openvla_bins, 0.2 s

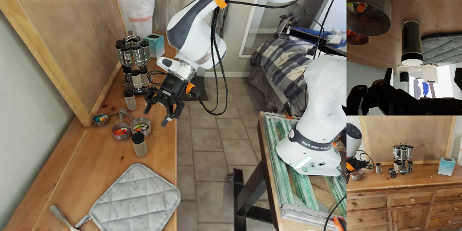R -70 15 587, -50 86 4, 74 46 -49, 87. Camera 545, -1 -73 -69

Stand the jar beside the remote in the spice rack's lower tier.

129 132 127 129 125 126 254
